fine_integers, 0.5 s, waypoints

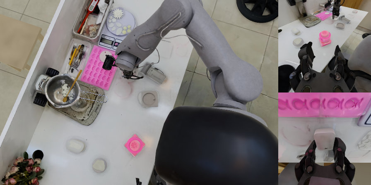R 378 -287 16, -1 0 -100, 2 -100 0, 59. L 148 146 133, 65 -71 -27, -74 -67 0, 68. Camera 228 9 1235, 6 -17 -98, -94 -33 0
37783,-28670,1592,31384,274,-127,5934,14761,14589,13320,19907,-8875,15078,6780

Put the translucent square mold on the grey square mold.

36810,-28032,6632,31370,1049,-80,4648,14754,14588,13307,19908,-8871,15095,6848
